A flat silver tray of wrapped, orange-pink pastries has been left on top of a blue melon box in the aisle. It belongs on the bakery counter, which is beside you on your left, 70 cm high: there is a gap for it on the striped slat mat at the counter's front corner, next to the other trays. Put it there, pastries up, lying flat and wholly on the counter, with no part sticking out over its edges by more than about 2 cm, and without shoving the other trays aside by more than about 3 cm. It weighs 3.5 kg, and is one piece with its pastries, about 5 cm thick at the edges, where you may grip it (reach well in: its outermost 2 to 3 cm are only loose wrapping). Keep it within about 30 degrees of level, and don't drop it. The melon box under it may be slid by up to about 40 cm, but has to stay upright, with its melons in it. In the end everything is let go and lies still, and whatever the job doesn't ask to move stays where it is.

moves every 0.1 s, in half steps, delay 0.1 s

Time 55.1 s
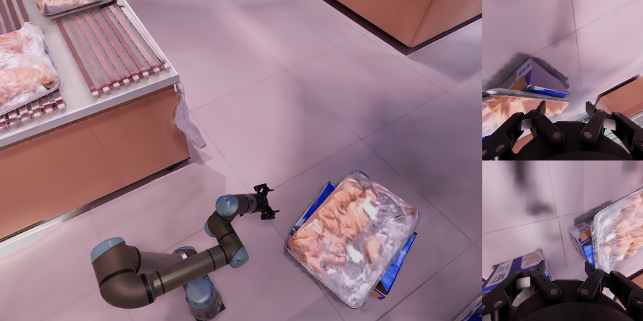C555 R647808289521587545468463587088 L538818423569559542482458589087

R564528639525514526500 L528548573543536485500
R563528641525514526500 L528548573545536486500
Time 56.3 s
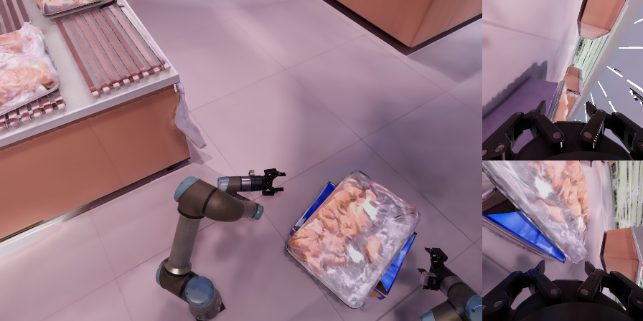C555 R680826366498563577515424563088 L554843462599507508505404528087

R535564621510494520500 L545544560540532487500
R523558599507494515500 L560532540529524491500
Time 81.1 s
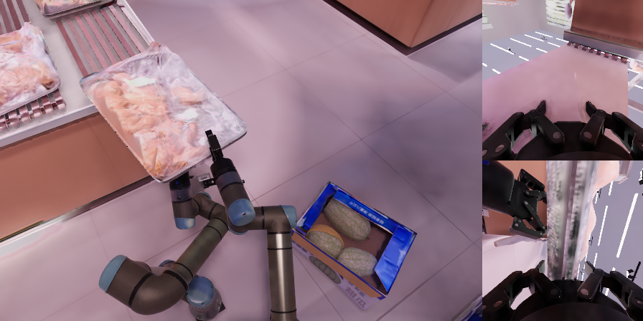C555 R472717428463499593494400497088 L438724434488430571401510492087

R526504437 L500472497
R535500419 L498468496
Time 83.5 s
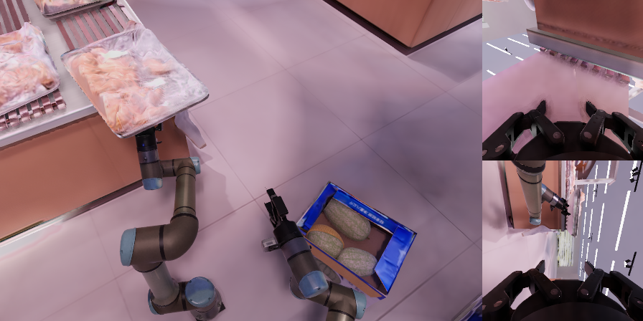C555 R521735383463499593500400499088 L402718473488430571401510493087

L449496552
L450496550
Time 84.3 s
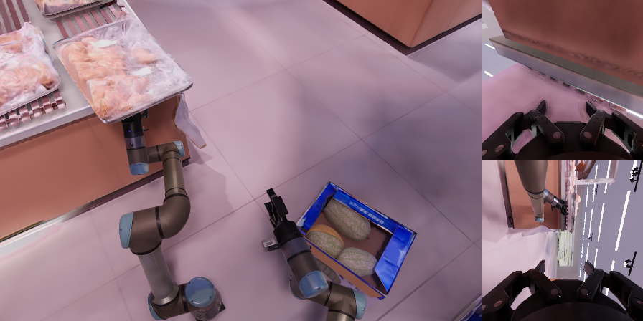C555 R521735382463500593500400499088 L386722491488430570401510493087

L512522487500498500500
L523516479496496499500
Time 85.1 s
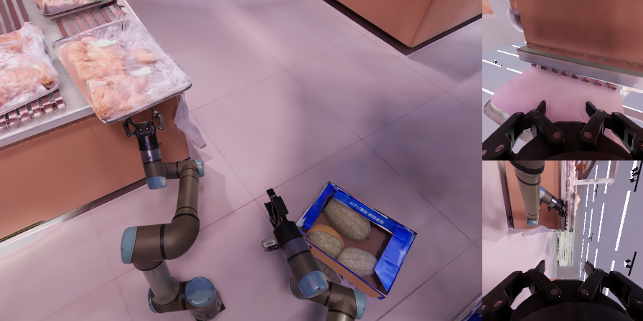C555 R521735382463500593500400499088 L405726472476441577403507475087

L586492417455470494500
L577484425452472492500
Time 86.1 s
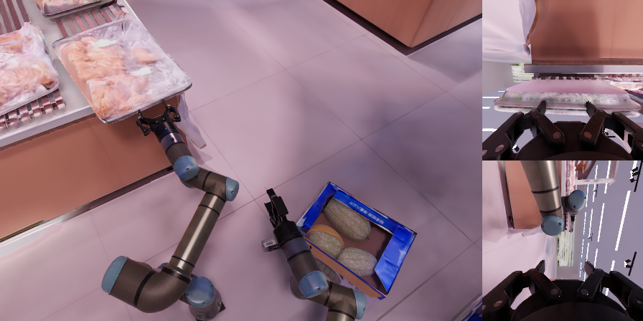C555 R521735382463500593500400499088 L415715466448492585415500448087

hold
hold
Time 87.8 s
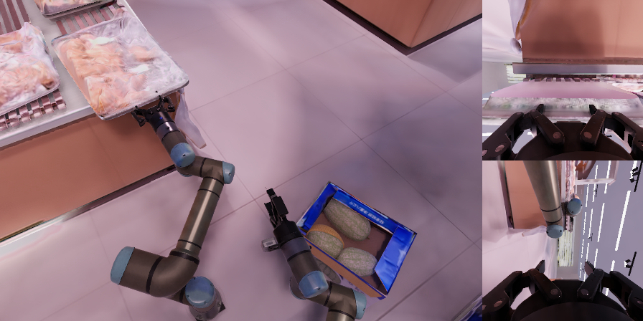C555 R521735382463500593500400499088 L407715477444492583417501444087

L473502537500504500500
L470502540
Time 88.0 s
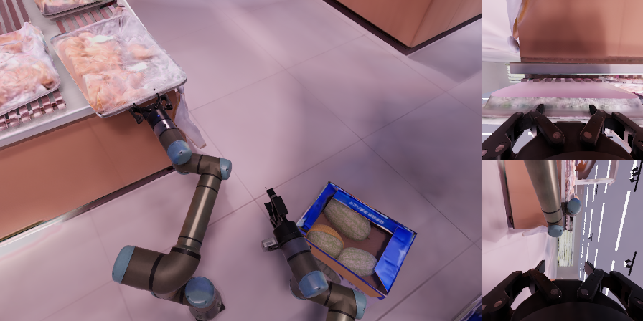C555 R521735382463500593500400499088 L405715480445491583416501445087

L469502542497504500500
L469502542
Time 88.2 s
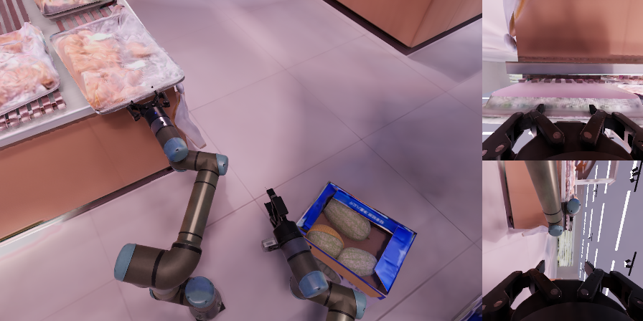C555 R521735382463500593500400499088 L402714483446491584416501446087

L470502540498504499500
L470502540500504500500
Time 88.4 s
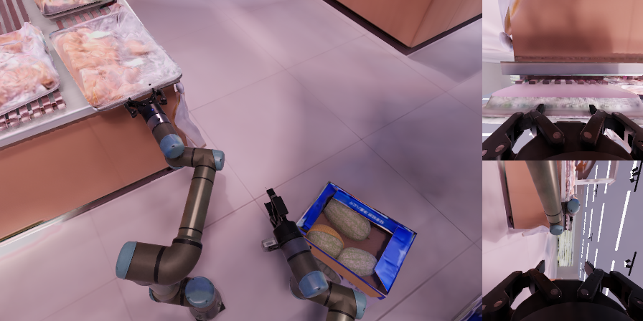C555 R521735382463500593500400499088 L399714487447492584415500447087

L470504540
L469504542499504502500
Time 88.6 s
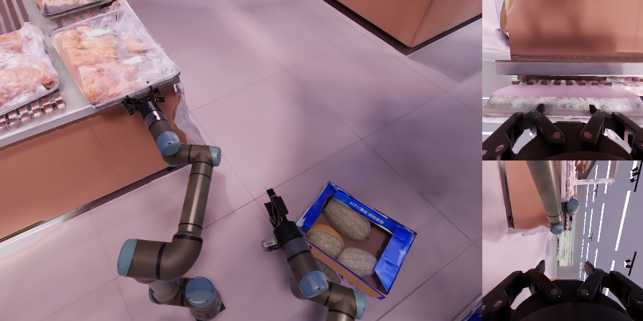C555 R521735382463500593500400499088 L396715491448492585415500448087

L470502540
L469502542
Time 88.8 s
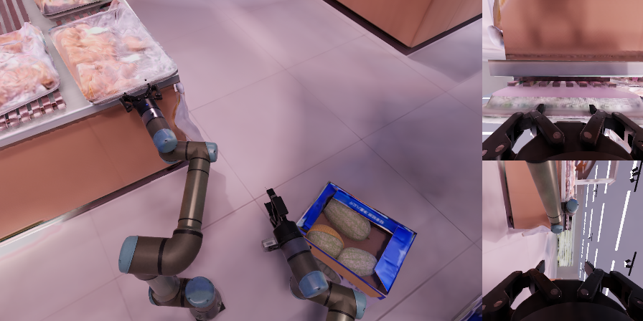C555 R521735382463500593500400499088 L393715494449492586414500449087

L472504541
L469504542
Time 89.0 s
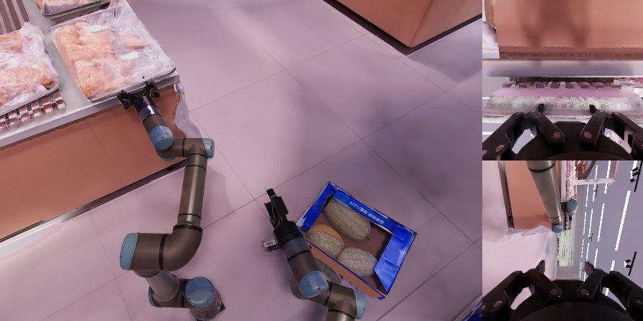C555 R521735382463500593500400499088 L391714498449492586414500449087

L470504540
L469502542
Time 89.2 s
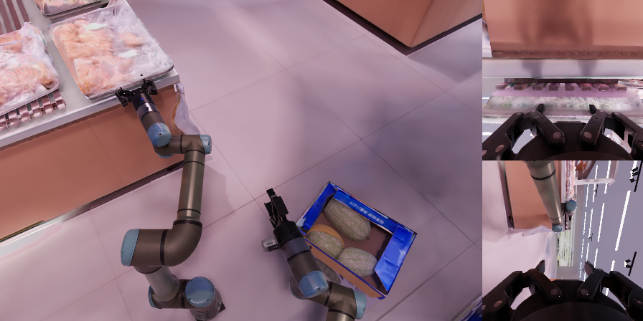C555 R521735382463500593500400499088 L388715501449492586414500449087

L470504540
L470504540
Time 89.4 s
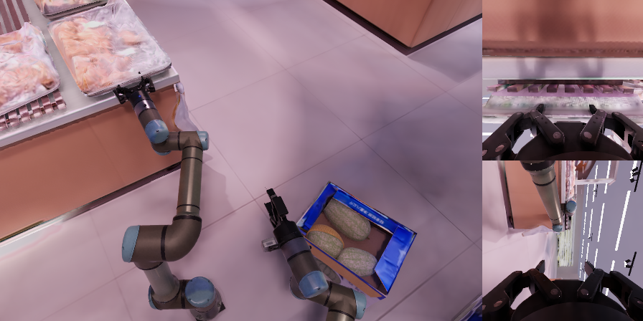C555 R521735382463500593500400499088 L386715504449492586414500449087

L471504539
L475504534
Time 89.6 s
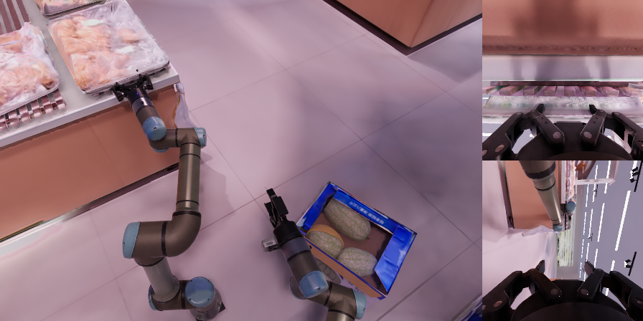C555 R521735382463500593500400499088 L383715508449492586414500449087

L479504529
L488504516
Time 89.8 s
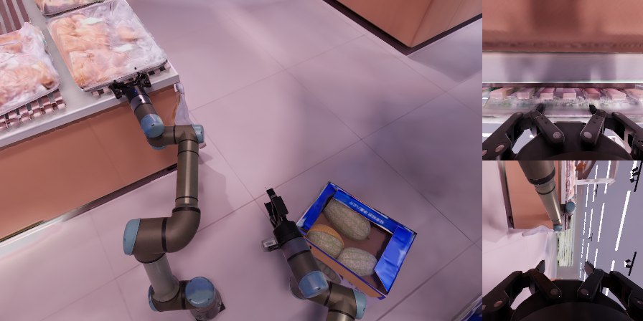C555 R521735382463500593500400499088 L381715511449492586414500449087

L494504508
L499504502
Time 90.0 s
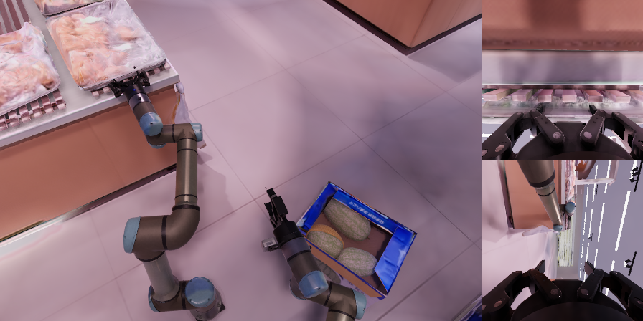C555 R521735382463500593500400499088 L380715512449492586414500449087

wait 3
L510500483
L522498464
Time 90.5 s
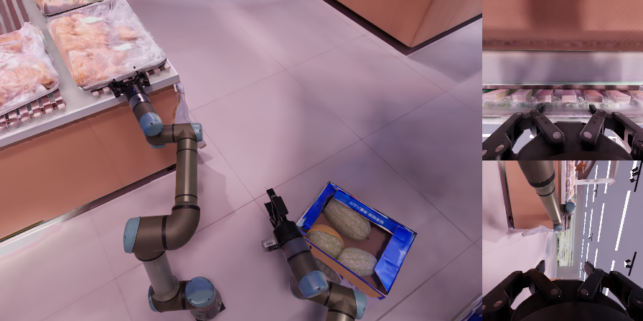C555 R521735382463500593500400499088 L380715512449492586414500449087

L544492430
L554484410
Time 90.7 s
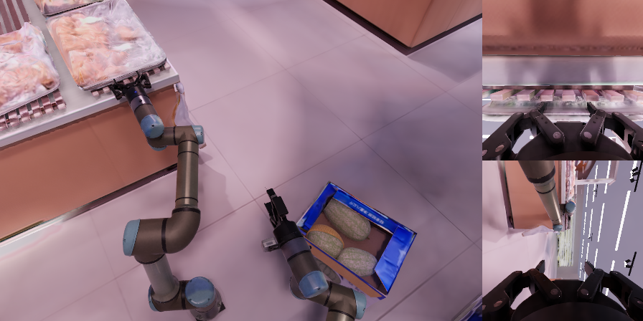C555 R521735382463500593500400499088 L384715506449493586414500449087

L559482404
L554482410
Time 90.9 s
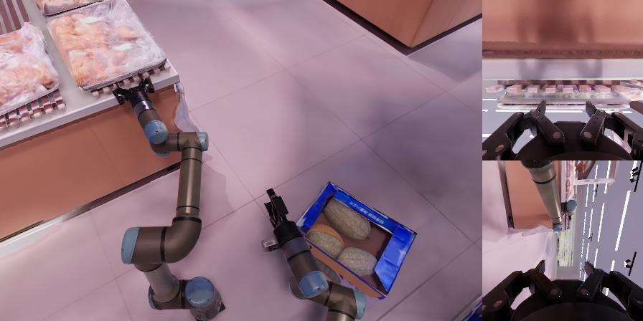C555 R521735382463500593500400499088 L389714498449493586414500449087

L541488431
L531490448
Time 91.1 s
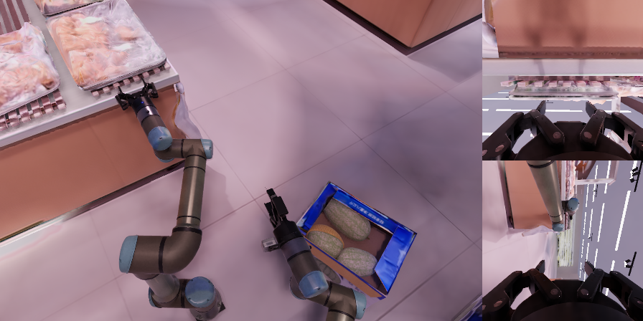C555 R521735382463500593500400499088 L393713491449492586414500449087

L515494473
L507494488
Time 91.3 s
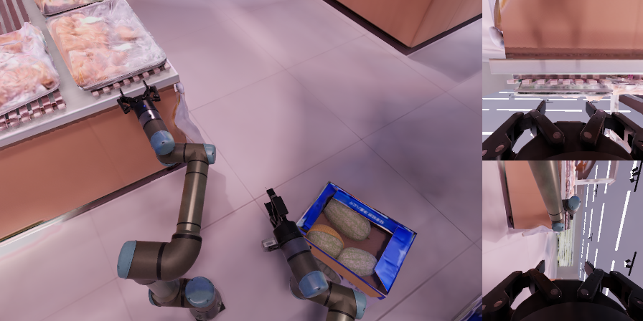C555 R521735382463500593500400499088 L395713488449492586414500449087

L501496498
hold
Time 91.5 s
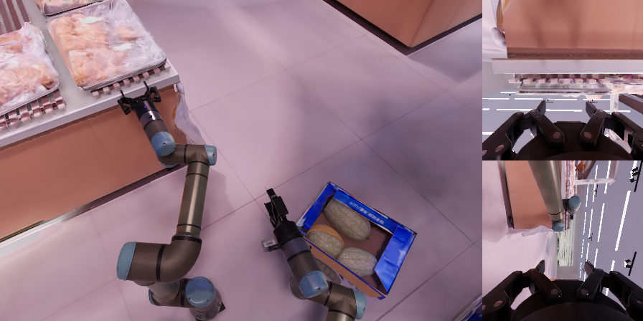C555 R521735382463500593500400499088 L395713488449492586414500449087

L501496498
hold
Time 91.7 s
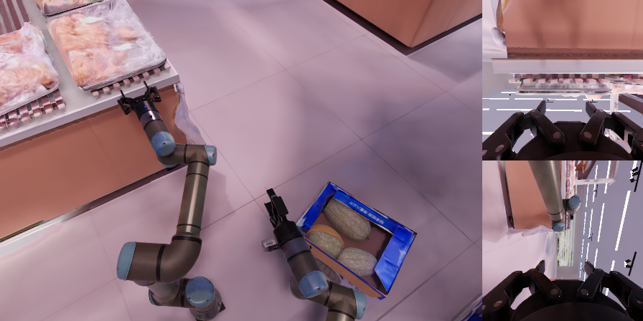C555 R521735382463500593500400499088 L395713488449492586414500449087

hold
hold
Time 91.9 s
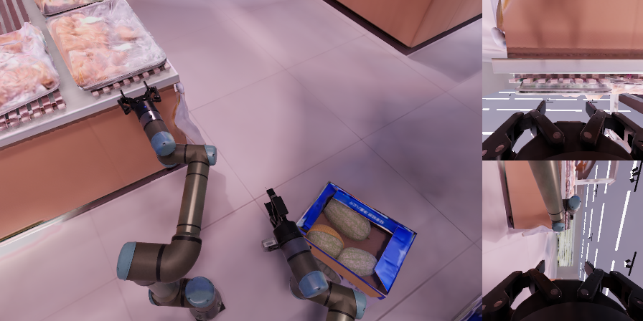C555 R521735382463500593500400499088 L395713488449492586414500449087

hold
hold
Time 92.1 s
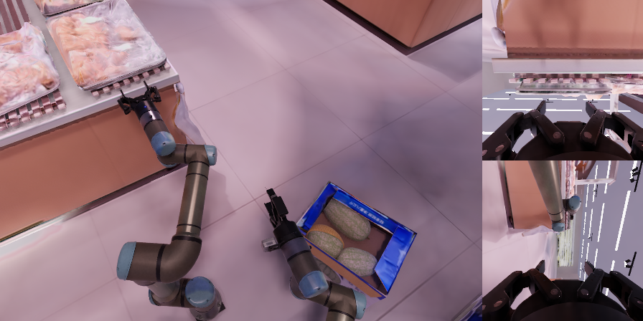C555 R521735382463500593500400499088 L395713488449492586414500449087

hold
hold
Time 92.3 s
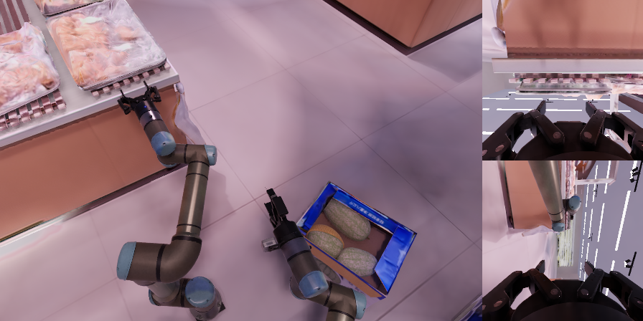C555 R521735382463500593500400499088 L395712488449492586414500449087

hold
hold
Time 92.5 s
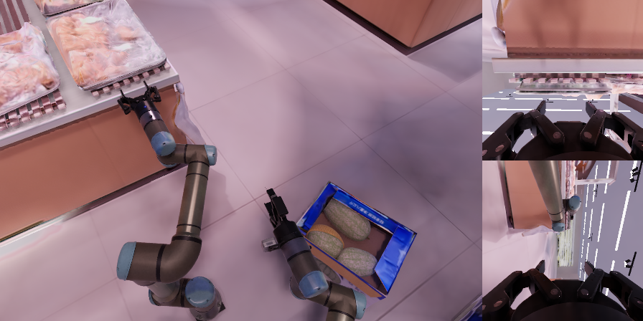C555 R521735382463500593500400499088 L395712487449492586414500449087

done
